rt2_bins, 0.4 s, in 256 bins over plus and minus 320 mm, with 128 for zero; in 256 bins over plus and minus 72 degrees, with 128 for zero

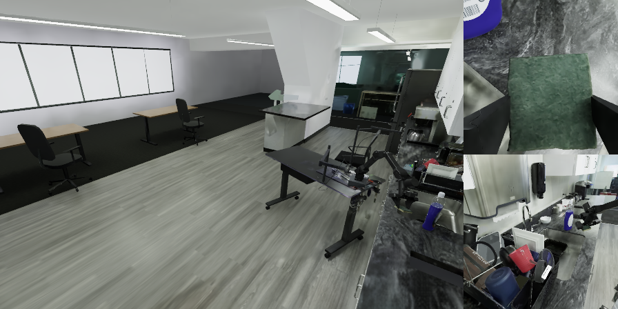R 351 -425 216, 23 -57 -79, -78 -59 21, 65. Camera 208 -2235 1180, -56 73 -38, 79 61 0

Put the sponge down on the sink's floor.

0 158 179 101 138 130 157 78
